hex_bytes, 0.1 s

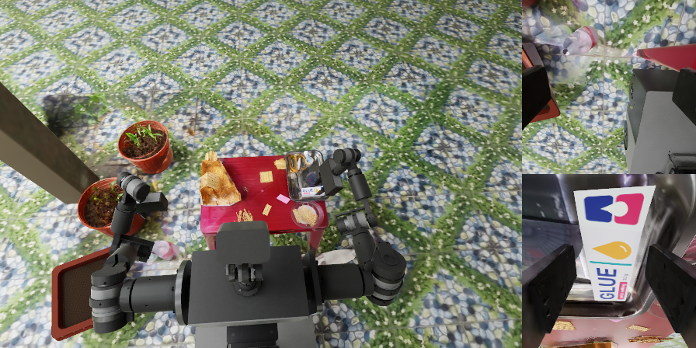R 288 1222 634, -34 94 -3, 10 1 -100, 48. L -466 1132 457, 2 100 -2, 100 -2 9, 86. Camera 1266, 0 86 51, 100 0 0

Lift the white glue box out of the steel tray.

8187FA84580A8007F872E800800800800800800000
